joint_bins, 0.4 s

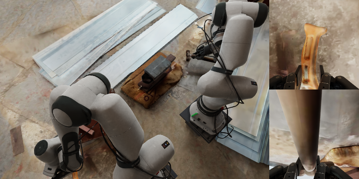R joints -45 47 -15 -116 76 129 23, 355 -642 85, 51 33 -80, -55 83 -1, 33. L joints -2 45 35 -137 -52 159 -93, 271 563 82, -21 3 -98, 17 99 0, 40. Camera -11 314 1221, 35 -30 -89, -64 -77 1

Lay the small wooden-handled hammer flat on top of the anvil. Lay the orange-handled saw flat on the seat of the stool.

129 124 127 125 126 127 130 1 124 124 133 126 132 125 125 1
